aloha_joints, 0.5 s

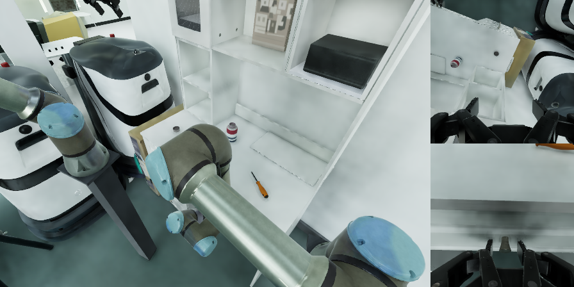R joints 163 -8 104 -185 -135 -87, 190 -13 -94, 67 -23 -71, -32 -95 1, 45. L joints 72 -128 112 -103 -83 -15, 368 501 680, 48 -1 -87, 0 100 -1, 88. Camera -261 -226 870, 65 31 -70, 43 -90 0
[1.253, -2.226, 1.961, -1.803, -1.442, -0.268, 1.00, 2.842, -0.144, 1.823, -3.236, -2.356, -1.527, 0.51]

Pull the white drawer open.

[1.253, -2.226, 1.961, -1.803, -1.442, -0.268, 1.00, 2.841, -0.144, 1.823, -3.236, -2.356, -1.528, 0.03]
